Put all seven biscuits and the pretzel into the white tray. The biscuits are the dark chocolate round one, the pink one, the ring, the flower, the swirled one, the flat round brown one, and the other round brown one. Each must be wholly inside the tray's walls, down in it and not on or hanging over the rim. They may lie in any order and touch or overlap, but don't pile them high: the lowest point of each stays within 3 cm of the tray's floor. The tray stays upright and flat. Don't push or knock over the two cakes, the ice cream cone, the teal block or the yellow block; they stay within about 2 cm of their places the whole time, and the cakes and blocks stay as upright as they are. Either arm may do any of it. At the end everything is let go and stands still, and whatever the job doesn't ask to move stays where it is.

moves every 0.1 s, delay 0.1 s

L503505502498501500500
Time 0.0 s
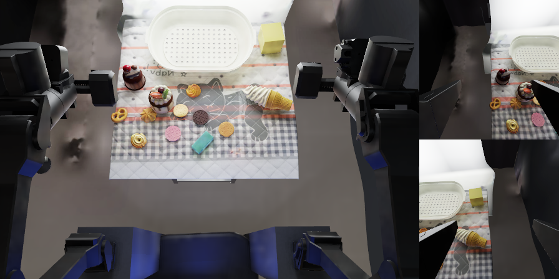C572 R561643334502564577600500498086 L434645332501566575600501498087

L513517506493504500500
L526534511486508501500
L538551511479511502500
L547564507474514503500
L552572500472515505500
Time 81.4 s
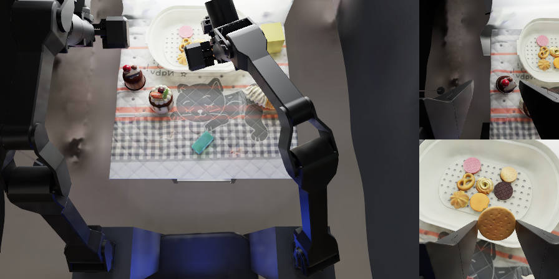C572 R505687371484585549596502529038 L435660363501587548600499500056

R501501500500500500490
R500500500
hold
R499500500500500500504
hold
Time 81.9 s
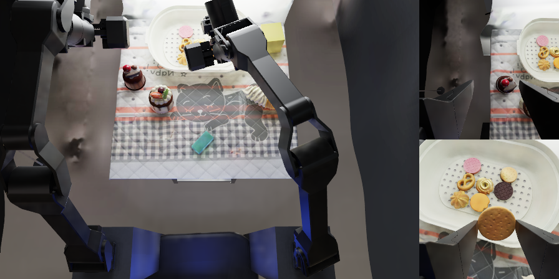C572 R505687371484585550596502529038 L435660363501587549600499500056

R500501500500500500490
hold
hold
R500499500500500500504
hold
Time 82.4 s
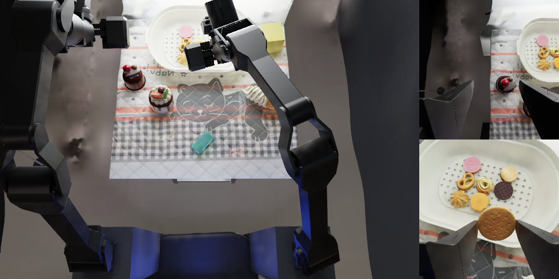C572 R505688371484585549596502529038 L435660363501587549600499500056

R500499500500500500490
hold
hold
R500499500500500500504
hold
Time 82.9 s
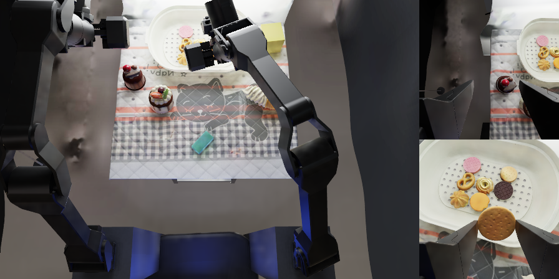C572 R505687371484585549596502529038 L435660363501587549600499500056

R499500500500500500490
hold
hold
R500500500500500500504
hold
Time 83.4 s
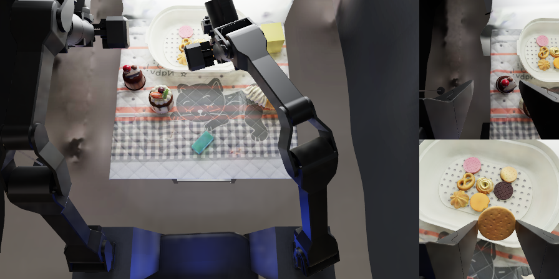C572 R505687371484585549596502529038 L435660363501587549600499500056

R501500500500500500490
hold
R500510507499501500490
R500535522496503498504
R501555533494505497500
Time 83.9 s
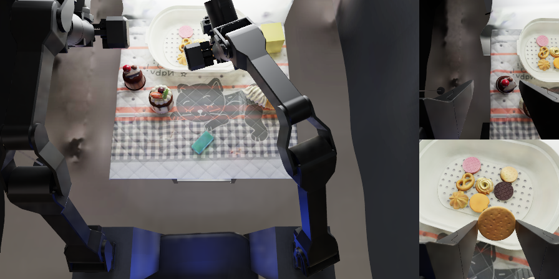C572 R504696376486587547596501527038 L435660363501587549600499500056

R502551526494505497500
R502525512497503499490
R499505503
hold
R500499500500500500504
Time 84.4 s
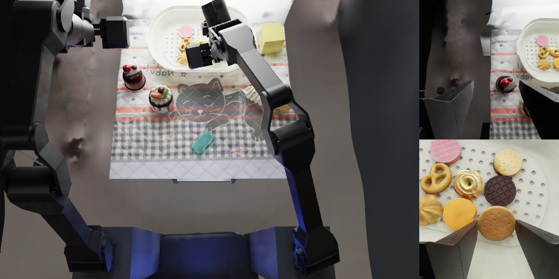C572 R505706381490589544597500523038 L435660363501587549600499500056

hold
R499500500500499500490
hold
hold
R500500500500500500504
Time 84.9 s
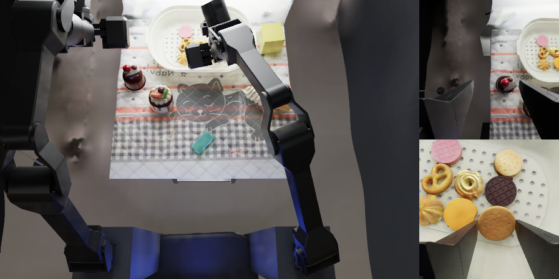C572 R505706381490589544597500523038 L435660363501587549600499500056

hold
hold
R500502499500500500490
hold
hold
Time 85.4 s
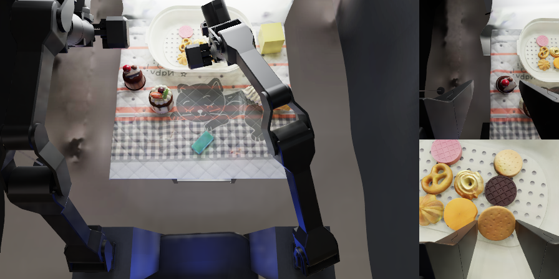C572 R505706380490589544597500523038 L435660363501587549600499500056

R500499500500500500504
hold
hold
R500501500500500500490
hold
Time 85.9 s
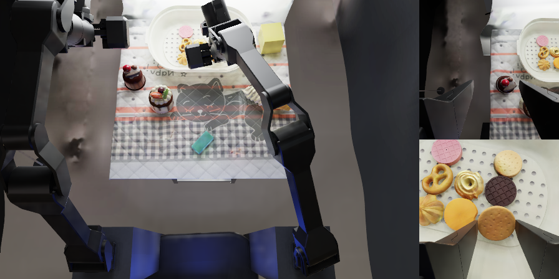C572 R505706381490589544597500523038 L435660363501587549600499500056

hold
R500500500500500500504
hold
R500502500500500500518
R500502500500500500518
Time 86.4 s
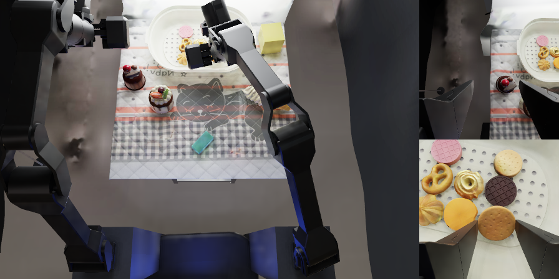C572 R505706381490589544597500523051 L435660363501587549600499500056

R500502500500500500512
hold
hold
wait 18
R507491500
R525468500500503500500
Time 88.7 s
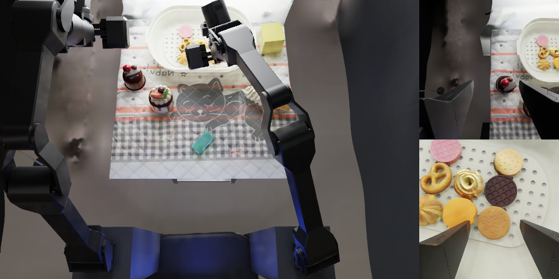C572 R506706380490589544597500523057 L435660363501587549600499500056

R548440498501507500500
R568416490503510501500
R577406477504510501500
R578409465503510500500
R569420457502510500500
